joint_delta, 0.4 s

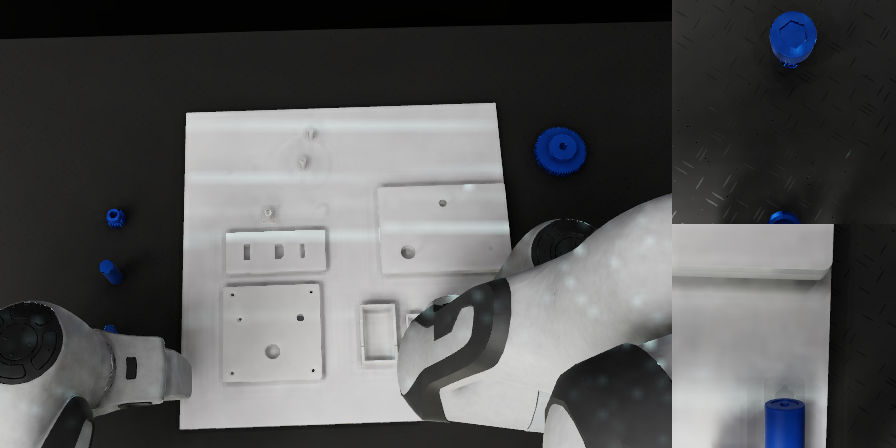R joints 8 18 0 -161 19 179 34, 349 -228 23, 0 0 -100, 1 -100 0, 32. L joints -5 17 4 -168 17 186 27, 304 220 18, 0 -1 -100, 0 -100 1, 29. Camera 147 -23 1006, 32 -2 -95, -6 -100 0

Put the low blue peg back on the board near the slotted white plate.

R500500500500500500500499 L494500504499500500500493
